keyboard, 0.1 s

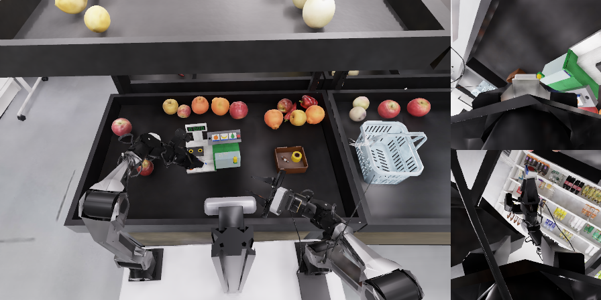R 69 743 346, -89 3 46, -40 47 -79, 42. L -122 829 481, 69 72 12, -57 43 70, 37. Camera 1084, -2 84 54, 100 2 0

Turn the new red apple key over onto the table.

L> d14 r12 s14 k1 q1 l3 x37
